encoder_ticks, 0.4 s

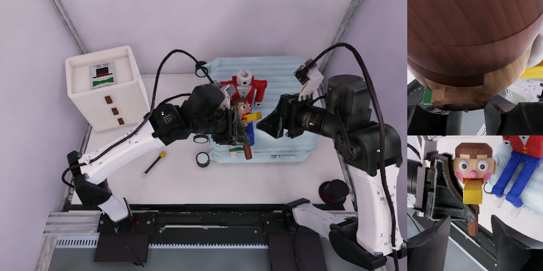R joints 18 61 106 -74 -25 15, 164 -167 441, 62 66 -43, 51 -75 -42, 50. L joints -62 94 105 -47 8 -54, 163 -112 353, 26 -78 -56, -34 -62 71, 20. Camera -198 -24 971, 52 4 -85, 1 -100 -4
2257,2744,3251,1209,1762,2214,50,1346,3114,3244,1519,2139,1439,20

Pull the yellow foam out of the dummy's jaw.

2300,2771,3227,1273,1810,2240,50,1346,3114,3244,1519,2139,1439,0
